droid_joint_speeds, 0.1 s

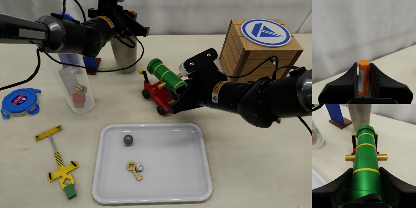R joints 27 106 -45 -18 -23 12, 384 -55 94, 65 50 -57, 60 -80 -1, 42. L joints -22 127 -84 2 -22 2, 583 80 172, 90 -34 -27, -37 -92 -9, 17. Camera 20 10 484, 63 -1 -78, 1 -100 2

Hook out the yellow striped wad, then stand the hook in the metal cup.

[0.03, 0.00, -0.02, 0.07, 0.04, -0.03, 1.00, 0.00, 0.00, 0.00, 0.00, 0.00, 0.00, 1.00]
